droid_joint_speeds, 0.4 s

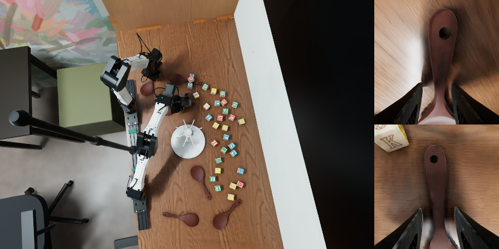R joints 64 154 138 -58 25 57, 316 229 20, 48 2 -88, 5 -100 1, 40. L joints 48 96 46 -40 -2 -4, 159 446 16, -2 3 -100, 80 -60 -4, 40. Camera 299 -120 1261, 3 18 -98, 99 -15 0

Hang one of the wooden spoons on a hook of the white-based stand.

[0.00, 0.00, 0.01, -0.01, 0.00, 0.01, 0.62, 0.02, 0.00, 0.00, 0.01, 0.00, 0.01, 0.62]
